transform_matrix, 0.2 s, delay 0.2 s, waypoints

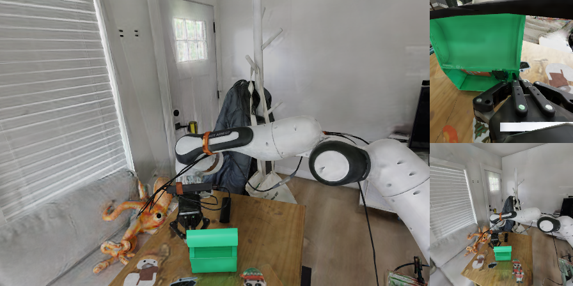R 619 158 55, -47 66 -59, 82 57 -1, 3. Camera 250 569 597, 50 -79 -36, -86 -51 -6
matrix: -0.325 0.823 -0.466 0.619 0.487 0.568 0.664 0.158 0.811 -0.012 -0.585 0.055; gripper: 0.003

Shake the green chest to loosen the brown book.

matrix: -0.243 0.841 -0.484 0.623 0.382 0.541 0.749 0.148 0.892 -0.003 -0.453 0.054; gripper: 0.000
